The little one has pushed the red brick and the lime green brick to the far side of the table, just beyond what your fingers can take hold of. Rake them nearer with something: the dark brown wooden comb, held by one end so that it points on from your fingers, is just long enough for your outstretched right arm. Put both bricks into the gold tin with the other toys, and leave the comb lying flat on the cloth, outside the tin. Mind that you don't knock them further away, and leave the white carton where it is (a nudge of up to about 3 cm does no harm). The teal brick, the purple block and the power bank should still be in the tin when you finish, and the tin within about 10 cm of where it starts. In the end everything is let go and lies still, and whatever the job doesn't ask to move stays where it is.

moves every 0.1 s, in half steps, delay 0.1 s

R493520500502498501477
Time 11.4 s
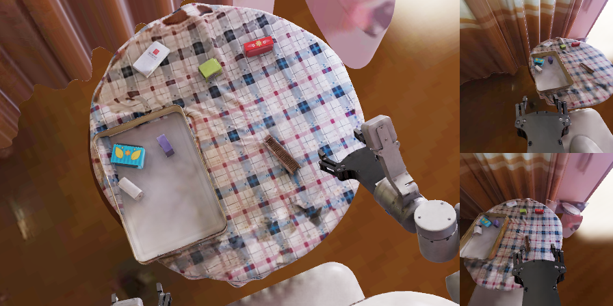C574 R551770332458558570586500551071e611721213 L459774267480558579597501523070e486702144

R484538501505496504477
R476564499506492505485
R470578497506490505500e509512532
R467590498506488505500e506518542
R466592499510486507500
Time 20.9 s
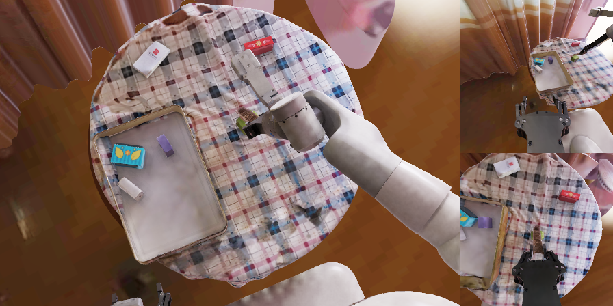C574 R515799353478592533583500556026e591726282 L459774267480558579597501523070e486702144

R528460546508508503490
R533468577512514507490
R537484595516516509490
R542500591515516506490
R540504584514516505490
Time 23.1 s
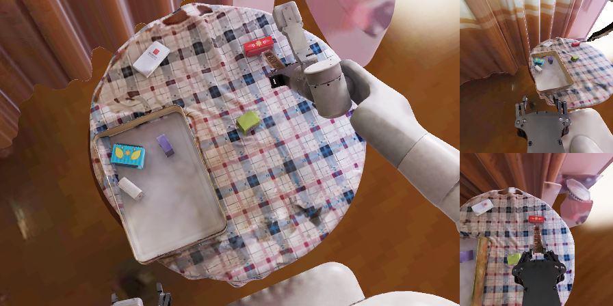C574 R527793380478584550591499540026e595720290 L459774267480558579597501523070e486702144

R474504555
R468506571498500499490
R472512564
R476518552
R488530526
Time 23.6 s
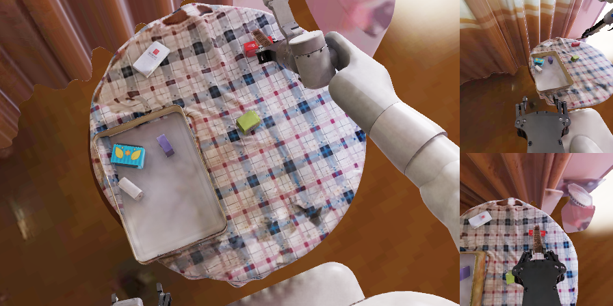C574 R521796394478584550591500541026e581713299 L459774267480558579597501523070e486702144

R496530509
R502526497496500499490
R503516492
R503504490492500497490
R506500482488500493490
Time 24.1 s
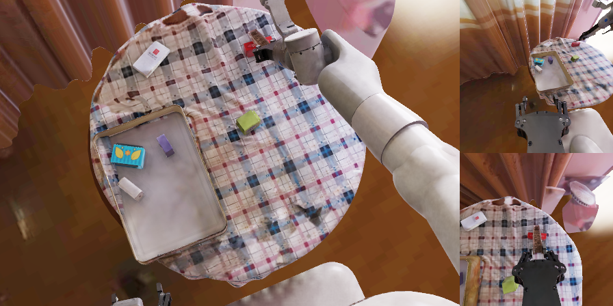C574 R520801395479585548591500540026e572709302 L459774267480558579597501523070e486702144

R509494474485500494490
R511492468483500493490
R519496457486500495490
R519498447490500497490
R530504435494500498490
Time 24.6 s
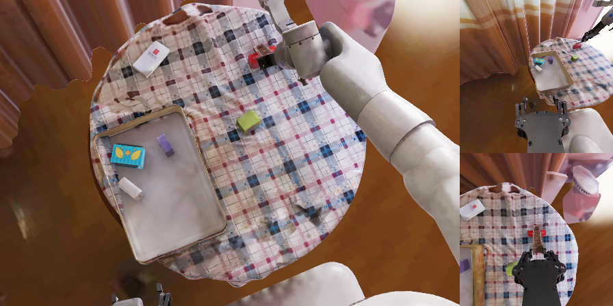C574 R524800387484592537592499540026e577711301 L459774267480558579597501523070e486702144

R531504428
R534508421
R534508421
R533508422
R534508423e564518453
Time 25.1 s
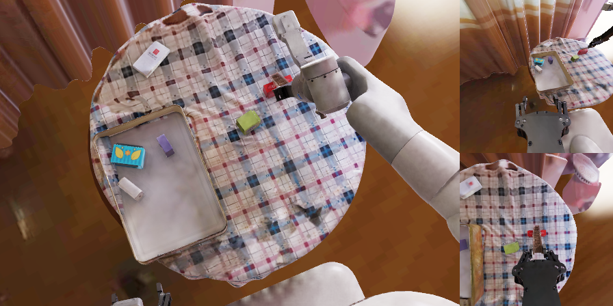C574 R531799370485592536592499540026e594721288 L459774267480558579597501523070e486702144

R533506425e564510458
R534504431
R523494442
R519484457
R511468476
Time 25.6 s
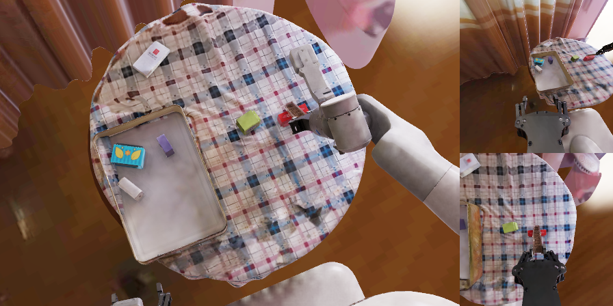C574 R538798354485592535592500540026e607724278 L459774267480558579597501523070e486702144

R506458489e522490504
R501460498e519486514
R502468504
R499484502
R499494502
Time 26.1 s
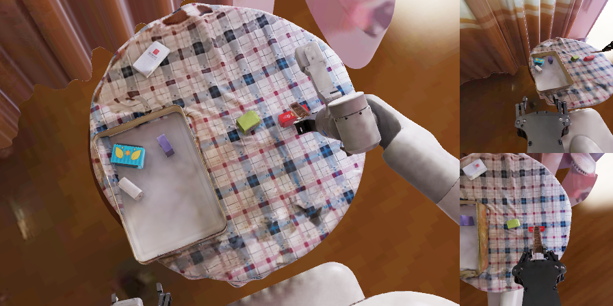C574 R540790351485592535592500540026e612723277 L459774267480558579597501523070e486702144

hold
hold
R504506501506504502490
R510512500512508501490
R518526493519512501490
R520532493523516502490
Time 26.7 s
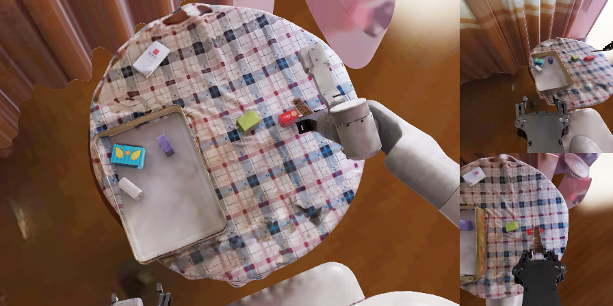C574 R541791353486589543593498536026e613724275 L459774267480558579597501523070e486702144

R525540486523518502490
R522540487525520503490
R522542484525520503490
R522544484525518503490
R523542485525518503490
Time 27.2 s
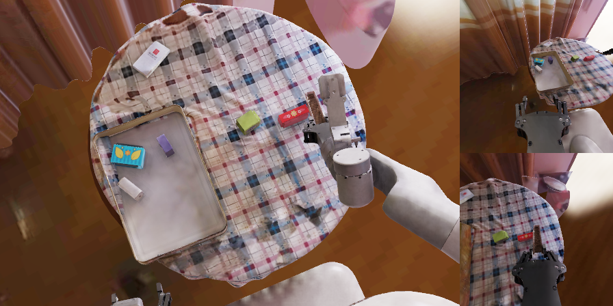C574 R547798353493574567598494517026e615726265 L459774267480558579597501523070e486702144

R523544485525520503490
R525544486525520503490
R524542488525520503490
R523542489525520503490
R520542487523518502490
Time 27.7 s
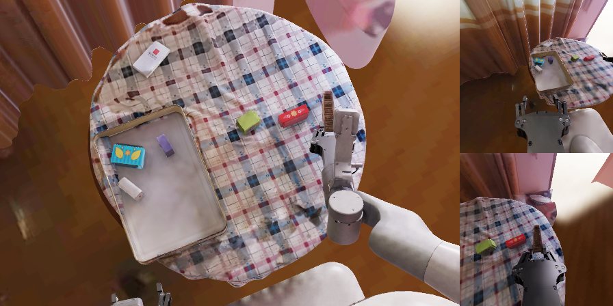C574 R553806352504554584600497497026e608731257 L459774267480558579597501523070e486702144

R512528491512510501490
R506524495507506500490
R506520499509506502490
R502524497506504499490
R501518498504502501490
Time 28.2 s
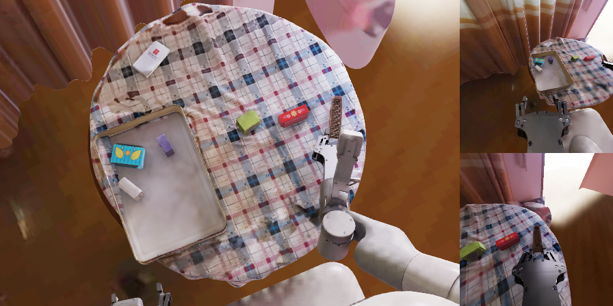C574 R557813351511544589599499488026e599733255 L459774267480558579597501523070e486702144

R500516497
R500516497
R498516499501502498490
R498514499
R496510499
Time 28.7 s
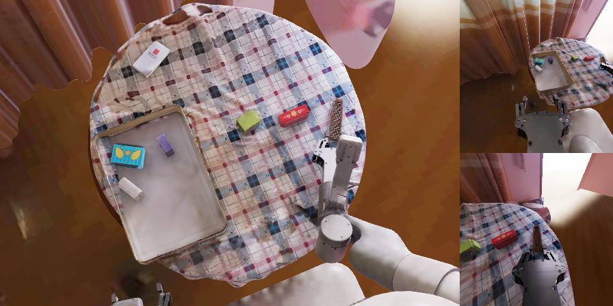C574 R557817351513542590599500486026e595734256 L459774267480558579597501523070e486702144

R498506499
hold
hold
hold
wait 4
R500500500502500501540
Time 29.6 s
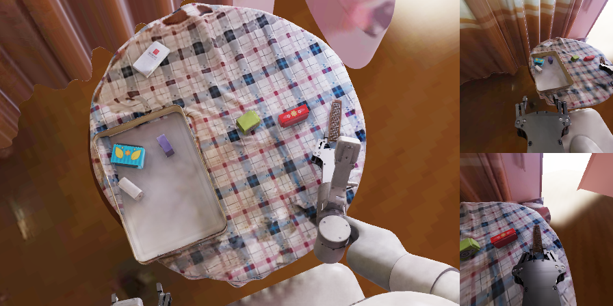C574 R557818351513542590599499486026e594734257 L459774267480558579597501523070e486702144

R500498500502500501540
R487486500496496499534
R476472502491490498514
R458466506485480497500
R444468506479474495500
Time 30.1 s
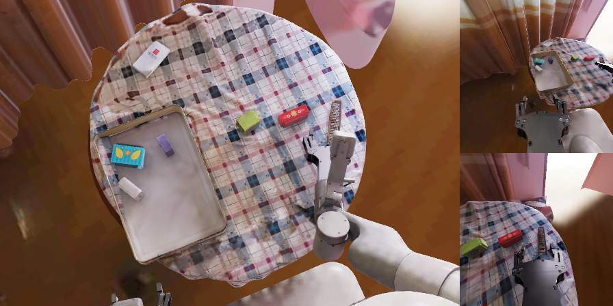C574 R552815351508546588600498492066e597733257 L459774267480558579597501523070e486702144

R428472509474468495500
R420480511471462496500
R418480517472460494500
R418480517470462493500
R418480517470462493500
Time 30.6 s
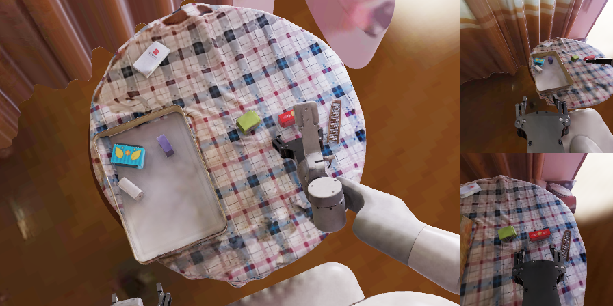C574 R533811352486570570596494526066e603730265 L459774267480558579597501523070e486702144

R417478518472462494500
R429480519476468495500
R439484519478472496500
R456490512485480497500
R473490513492490497500
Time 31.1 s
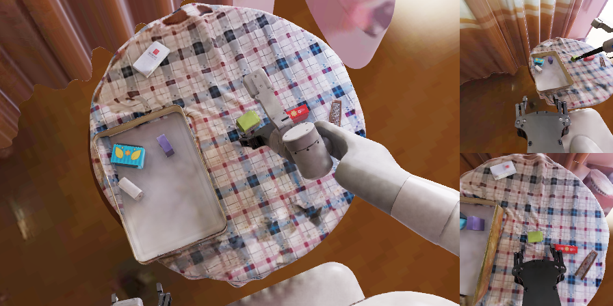C574 R515808353472585544584499555066e597726281 L459774267480558579597501523070e486702144

R486496505
R495498504
hold
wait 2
R498512506494500498500
R494520511488498493500
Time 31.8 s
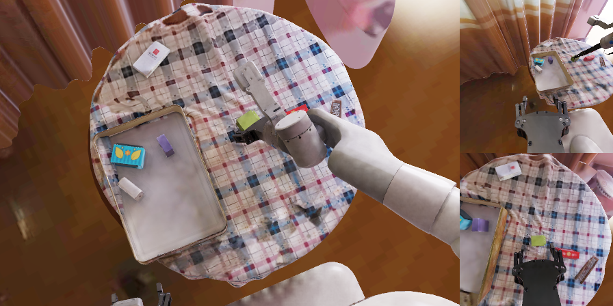C574 R513808354472587540582500558066e593724284 L459774267480558579597501523070e486702144

R491522518489498492500
R489520519492500494500
R493520512495500494500
R494514511496500495500
R497512508
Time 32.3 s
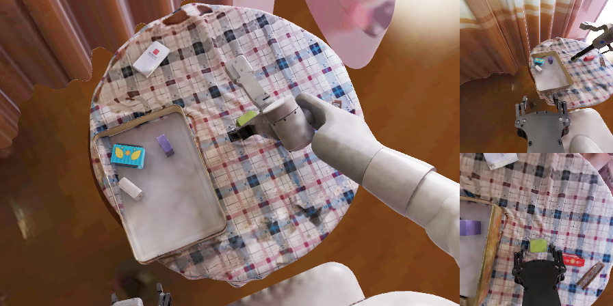C574 R511814357477592532581500558066e584722289 L459774267480558579597501523070e486702144

R497512508
R498514506
R496512505498500499500
R496512505
R496506505
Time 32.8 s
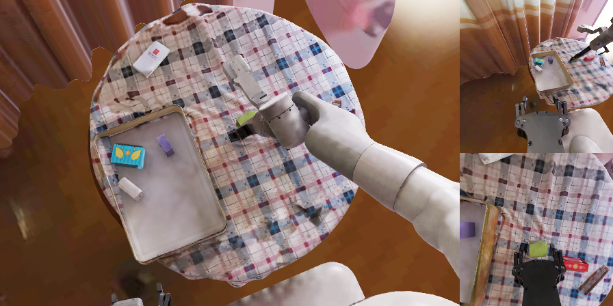C574 R510818358478593530581500558066e580720291 L459774267480558579597501523070e486702144

hold
hold
hold
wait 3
R500500500500500500463
R500500500500500500463
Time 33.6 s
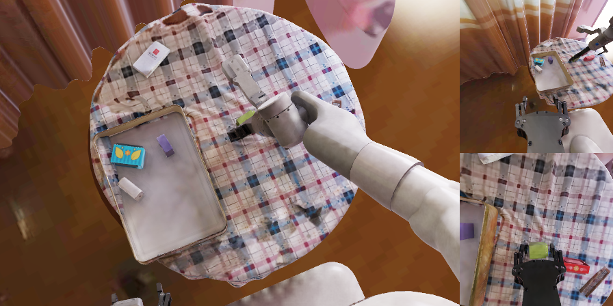C574 R510818359478593531581500558061e578720291 L459774267480558579597501523070e486702144

R500500500500500500474
R500500500500500500487
R500500500500500500487
R500500500500500500487
R492484494500494500490
R483468485500490500490
R472460474500482500490
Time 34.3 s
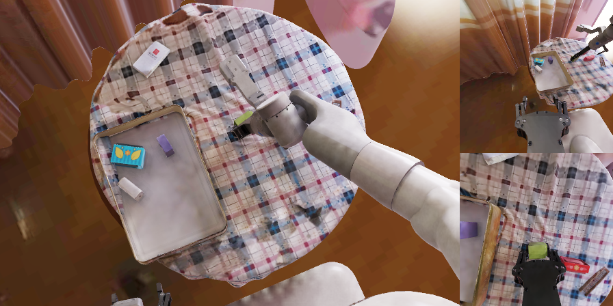C574 R509816358478593530580500560043e579720291 L459774267480558579597501523070e486702144

R463460463499474502490
R457464458500468500490
R454470458501464498490
R449472458502462501490
R453472460502462501490
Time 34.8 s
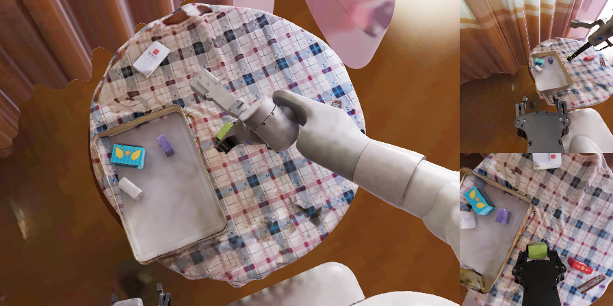C574 R498807347470593522561501580043e582718294 L459774267480558579597501523070e486702144

R455472460501462498490
R454470458501462498490
R451470459502462501490
R448470456502462501490
R449480458503464500490
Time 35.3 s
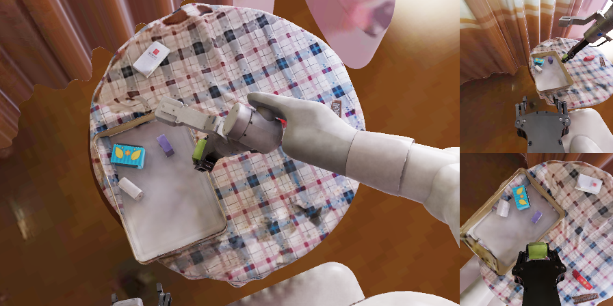C574 R486801336464593510530501595043e579712300 L459774267480558579597501523070e486702144

R451490459503466500490
R459520465500476500490
R466540472500486500490
R481536479500494497490
R489534484
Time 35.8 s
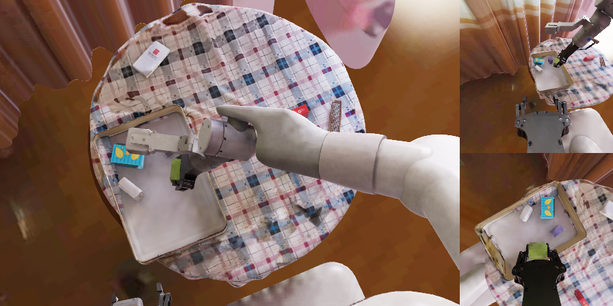C574 R474803326462593503508500600043e569709301 L459774267480558579597501523070e486702144

R493538490
R496538489
R497530490
R496526492
R499516494
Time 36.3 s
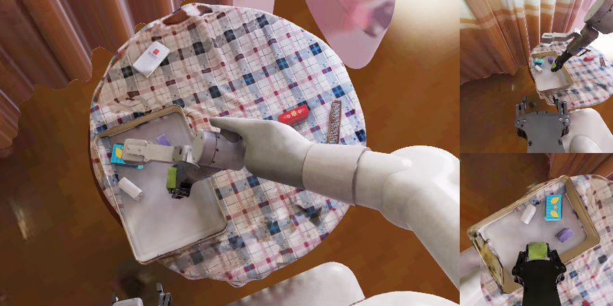C574 R472811325463593503507500600043e563711297 L459774267480558579597501523070e486702144

R501512496
R501514498
R501516496
R501516496
R501518496
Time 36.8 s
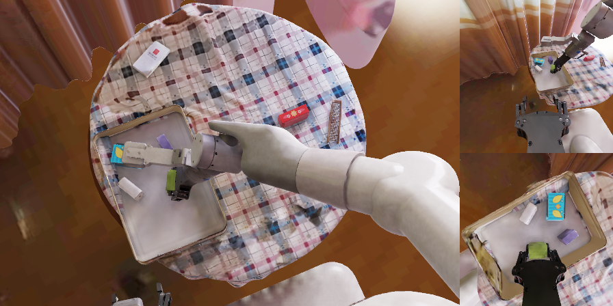C574 R472814324463593503507500600043e560711295 L459774267480558579597501523070e486702144

R501514496
R501508496
R502504497
hold
hold
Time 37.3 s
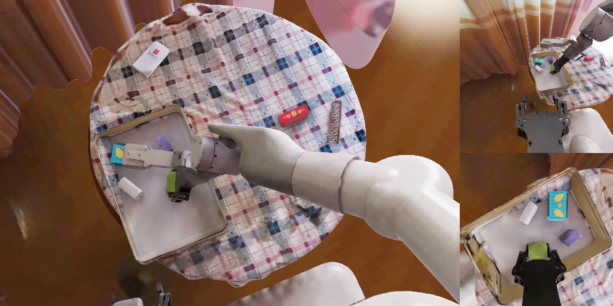C574 R472816324463593503507500600043e558711294 L459774267480558579597501523070e486702144

hold
hold
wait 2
R500498500500500500519
R500498500500500500519
R508480506500500500515
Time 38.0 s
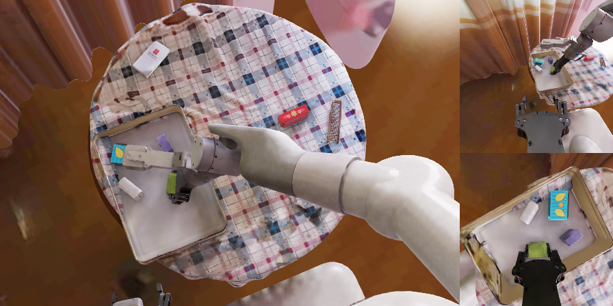C574 R472816323463593503507500600052e560711294 L459774267480558579597501523070e486702144

R516460512501498498500
R526440522503496500500
R533428527502494497500
R551442538504490495500
R561458545505488494500
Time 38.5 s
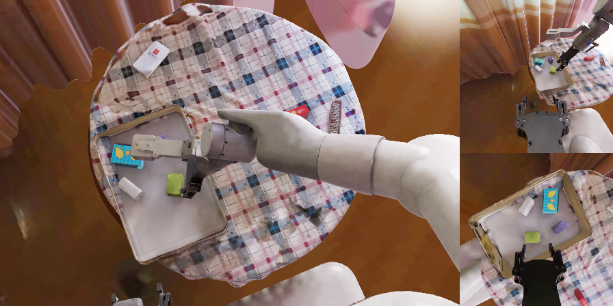C574 R479805327466594502503499600061e570708302 L459774267480558579597501523070e486702144

R582486553507486488500
R586500556507482488500
R590506559508482486500
R592508561508482486500
R592508561506482485500
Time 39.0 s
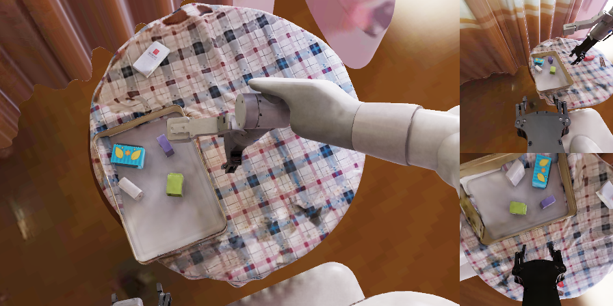C574 R500803340475597502488495599061e581700309 L459774267480558579597501523070e486702144

R594510562506484485500
R592508561508484486500
R595508560508484486500
R595508560508484486500
R594508562506484485500
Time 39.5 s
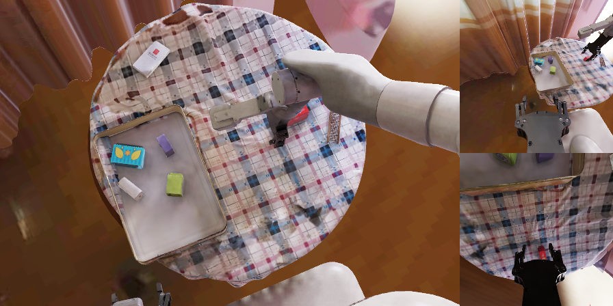C574 R524806354487599505470492595061e586694313 L459774267480558579597501523070e486702144

R581508552505486486500
R570506547506488489500
R547504530503492492500
R532500521504496495500
R512498511
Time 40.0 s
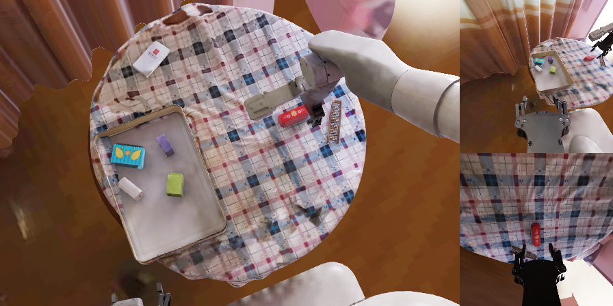C574 R541808364496600508459491591061e588693313 L459774267480558579597501523070e486702144

R504498505
hold
hold
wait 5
R491510496500502500485
R480522490500502500485
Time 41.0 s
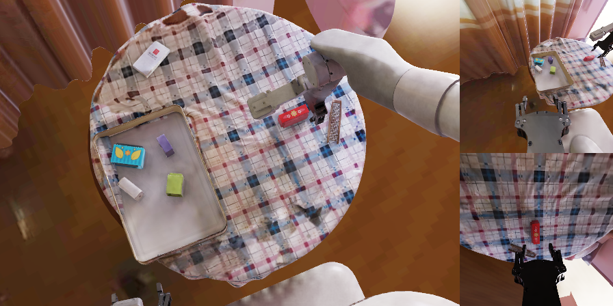C574 R542808365496600509459491591058e587693313 L459774267480558579597501523070e486702144

R476530485498502499490
R481528489
R484524491
R487520490
R490518493
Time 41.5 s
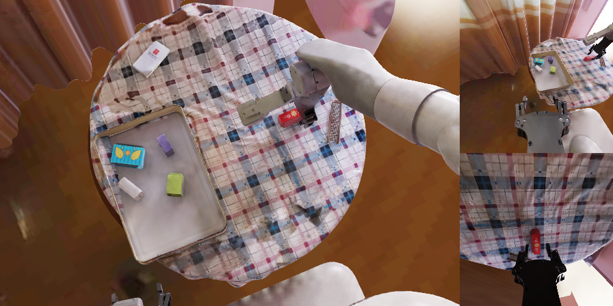C574 R537814364497600509459491591047e581697311 L459774267480558579597501523070e486702144

R492516494
R495514494
R493514492
R494516495
R494510495
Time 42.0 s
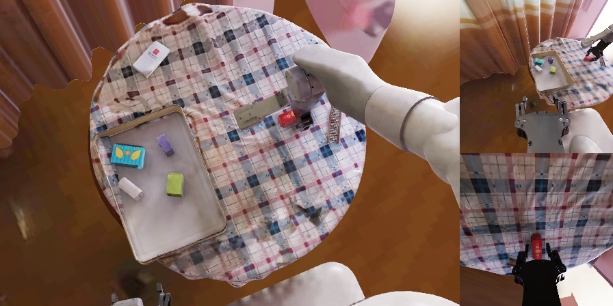C574 R536818363497600509459491591047e577700309 L459774267480558579597501523070e486702144

R498504496
hold
hold
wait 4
R500500497499502502464
R498500499499502502464
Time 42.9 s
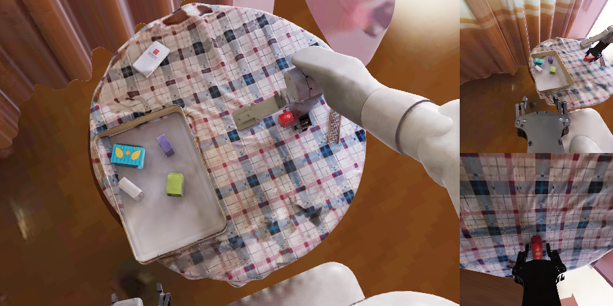C574 R535818362497600508460491591041e576701308 L459774267480558579597501523070e486702144

R502500501500500500476
R500500500500500500488
R498500499500500500488
R498500499500500500488
R488484489500498500490
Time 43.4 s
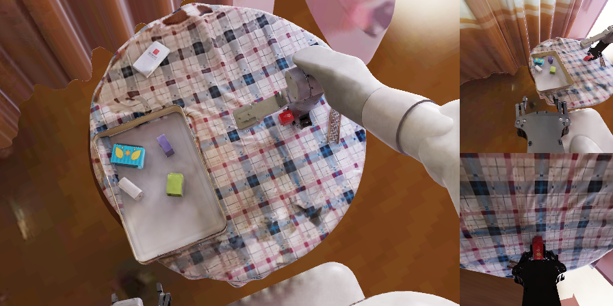C574 R536818362497600508460491591023e577700309 L459774267480558579597501523070e486702144

R478468479499494502490
R465460474500490503490
R458462466500488503490
R457468463498486503490
R459474465498486503490
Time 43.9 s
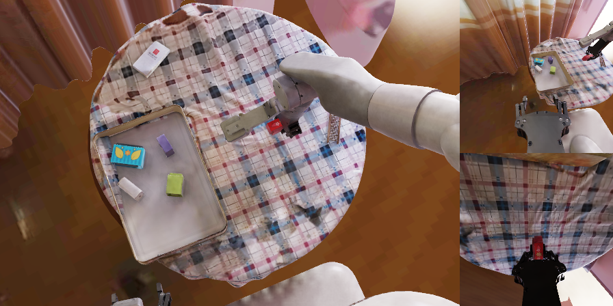C574 R528811355495600506454492588023e581695312 L459774267480558579597501523070e486702144

R453480460499486502490
R449480455498484503490
R465486469498488503490
R467488471499490502490
R457484461499486502490
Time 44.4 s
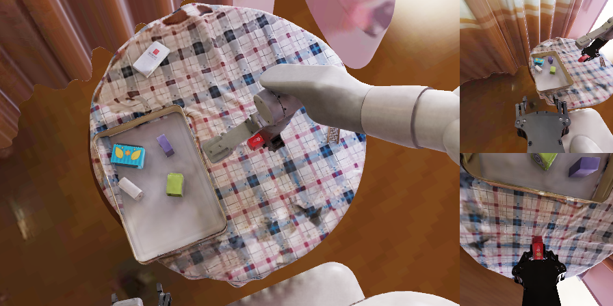C574 R517807345492600504445492583023e580693313 L459774267480558579597501523070e486702144

R444480451498482503490
R466486472500490503490
R466488472500490503490
R457484461498486503490
R444480451498482503490
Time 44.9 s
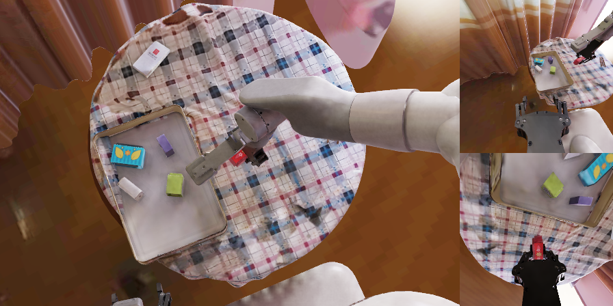C574 R507803336489599501436492576023e577692313 L459774267480558579597501523070e486702144

R464486471499488502490
R465486469499490502490
R459484462499486502490
R445480450498482503490
R465488469498490503490
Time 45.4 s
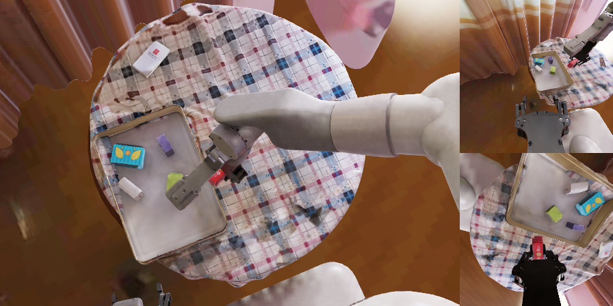C574 R496799325487599498427492568023e571691313 L459774267480558579597501523070e486702144

R465492469499490502490
R454494461499488502490
R449494455499486504490
R457518463500490503490
R462538464499492502490
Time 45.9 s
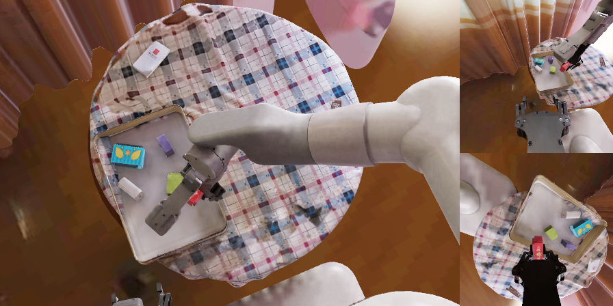C574 R485798316485599495420491560023e564691310 L459774267480558579597501523070e486702144

R471538469497494500490
R483538483e479534472
R490540493e484534471
R492536487
R493528490
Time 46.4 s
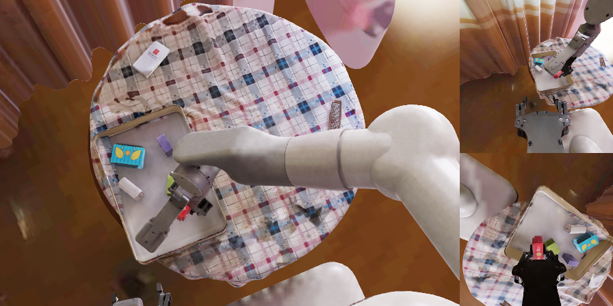C574 R479808310485599494418491557023e556698303 L459774267480558579597501523070e486702144

R495524494
R497514498
R500512500
R500514500
R500516500
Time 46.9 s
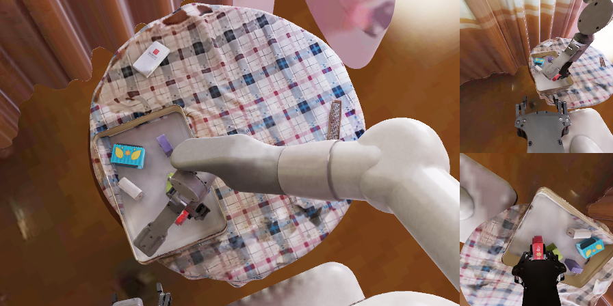C574 R478812309485599493418491557023e554701300 L459774267480558579597501523070e486702144

R500514500
R500514500
R500512500e498516486
R500508500e501514488
R498502496
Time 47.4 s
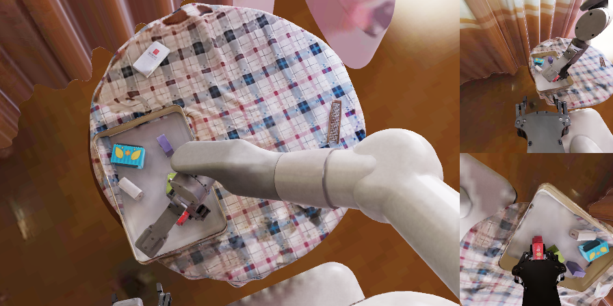C574 R478815309485599494418491557023e552704297 L459774267480558579597501523070e486702144

hold
hold
hold
R500500500500500500540
R500500500500500500540
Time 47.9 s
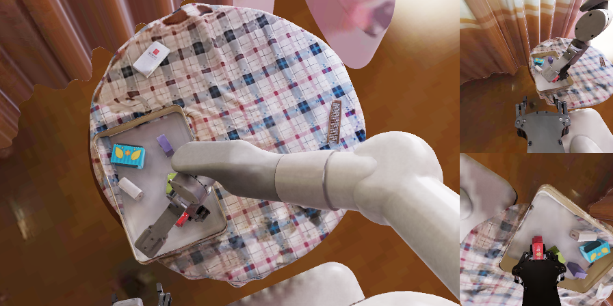C574 R478815309485599494418491557027e553704297 L459774267480558579597501523070e486702144

R500480500500500500537
R500462500500500500517
R500440503502500501505
R504426501
R507418498
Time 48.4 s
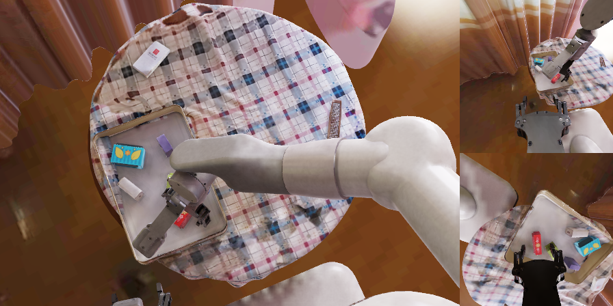C574 R478807308485599494418491557067e557700302 L459774267480558579597501523070e486702144

R508414499
R508424496
R508434499e529478521
R506464499e517492510
R500488500
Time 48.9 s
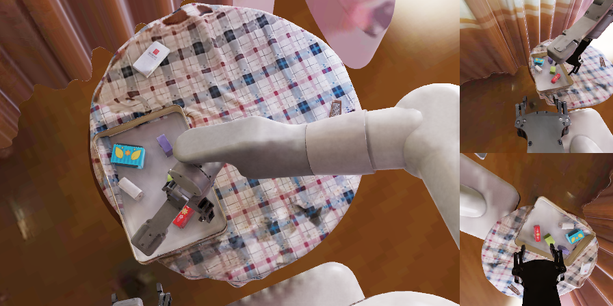C574 R480789307485599494418491557067e565693310 L459774267480558579597501523070e486702144

hold
hold
hold
hold
hold
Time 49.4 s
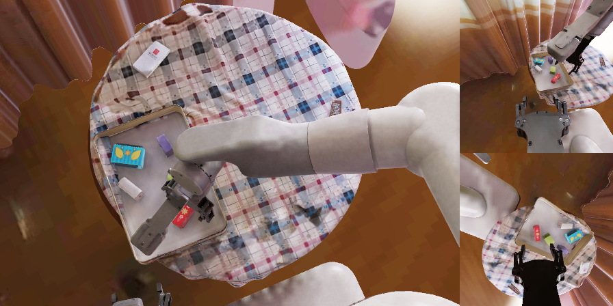C574 R480788307485599494418491557067e565692310 L459774267480558579597501523070e486702144

hold
hold
hold
hold
hold
